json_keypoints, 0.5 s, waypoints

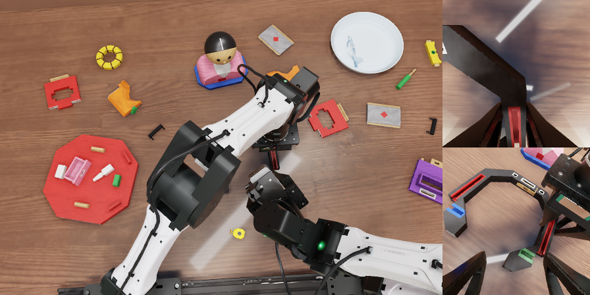R 218 -39 56, 77 24 -59, 48 -83 29, 59. L 317 -68 14, -4 -3 -100, 1 -100 3, 24. Camera 30 52 850, 33 0 -94, -6 -100 -2
{"right": {"points": [125.6, -67.7, 127.0, 198.5, -5.8, 44.3, 236.8, -71.3, 67.0]}, "left": {"points": [321.1, -64.2, 133.6, 316.8, -90.1, 14.5, 316.3, -46.5, 13.1]}}

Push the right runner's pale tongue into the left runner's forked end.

{"right": {"points": [125.7, -67.7, 127.0, 198.5, -5.7, 44.4, 237.0, -71.5, 67.2]}, "left": {"points": [322.4, -62.1, 140.7, 318.3, -87.4, 21.5, 317.8, -44.3, 20.1]}}
